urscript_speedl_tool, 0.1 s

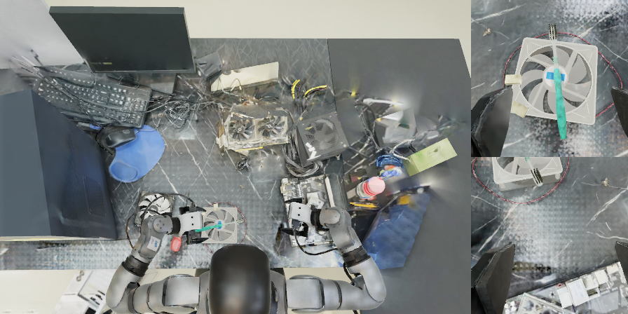R 171 965 126, -71 70 13, 19 1 98, 79. L -85 971 100, 74 67 10, 14 -1 -99, 79. Camera 1081, 1 95 32, 100 -1 0

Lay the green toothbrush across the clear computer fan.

halt
